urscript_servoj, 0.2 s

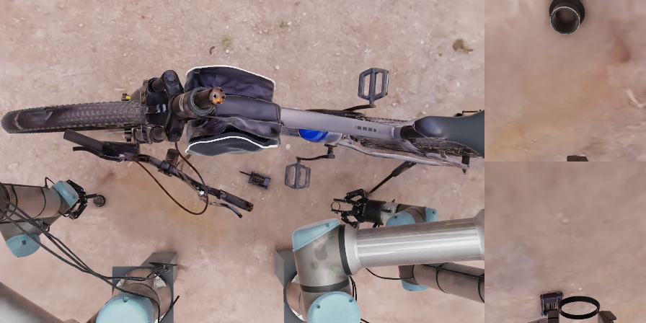R joints 9 -26 129 -147 -77 -157, 217 -378 173, 11 72 -68, -95 27 13, 32. L joints 133 -28 122 -156 -125 128, 261 443 191, 12 -68 -73, 97 22 -5, 0. Camera 299 21 1610, 5 -5 -100, -1 -100 5
servoj([0.1523, -0.4596, 2.2522, -2.5711, -1.3507, -2.7458]) # right
rq_move(161) # right
servoj([2.3154, -0.4952, 2.1286, -2.7270, -2.1854, 2.2346]) # left
rq_move(255) # left

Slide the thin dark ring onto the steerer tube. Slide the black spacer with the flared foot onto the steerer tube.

rq_move(255) # right
servoj([2.3171, -0.4837, 2.1196, -2.7317, -2.1757, 2.2395]) # left
rq_move(139) # left
